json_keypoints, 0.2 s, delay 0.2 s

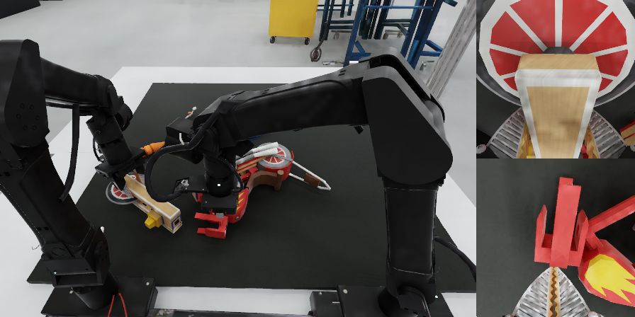R 155 57 104, 4 5 -100, 100 2 4, 0. L 235 282 89, -15 -18 -97, 85 -53 -3, 31. Camera -195 -3 566, 75 4 -66, 4 -100 -1
{"right": {"points": [149.5, 50.1, 224.2, 144.5, 56.3, 104.1, 164.5, 56.8, 104.9]}, "left": {"points": [252.1, 304.3, 205.3, 256.2, 268.9, 88.0, 213.1, 296.0, 89.4]}}

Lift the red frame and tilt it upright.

{"right": {"points": [144.9, 51.9, 235.4, 144.9, 67.6, 116.0, 165.3, 65.7, 117.5]}, "left": {"points": [184.9, 323.2, 210.5, 198.4, 291.0, 95.2, 178.7, 293.9, 93.9]}}
